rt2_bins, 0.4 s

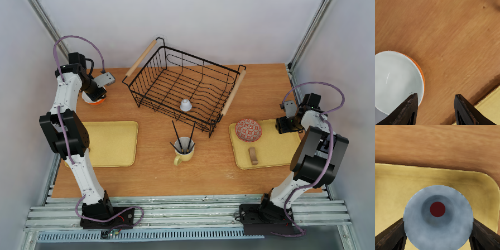R 358 -435 54, 39 5 -92, 16 -99 1, 56. L 501 373 131, 35 -8 -94, -73 -64 -22, 36. Camera -130 -22 951, 49 1 -87, -2 -100 -2

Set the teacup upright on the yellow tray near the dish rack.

0 128 128 124 128 128 128 138 133 136 120 140 128 128 157
